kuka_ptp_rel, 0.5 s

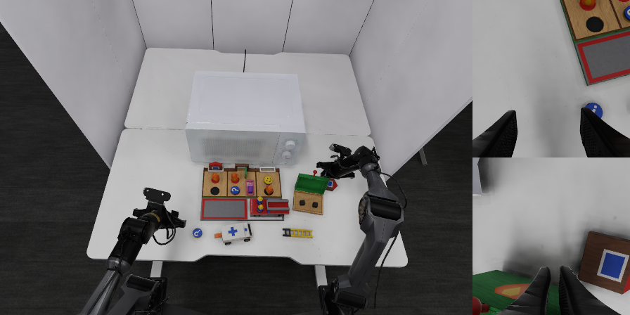R joints -13 121 -92 25 60 -18, 450 -326 75, 17 33 -93, -8 -93 -35, 9. L joints -14 54 -35 0 45 2, 226 259 192, 52 -11 -85, -21 -98 0, 50. Camera -93 47 1073, 52 -1 -85, 2 -100 2

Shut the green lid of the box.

R: PTP_REL {A1 -0.59, A2 -8.99, A3 13.34, A4 1.28, A5 -3.71, A6 -2.81}
R: GRIP(9.0)
L: GRIP(49.7)
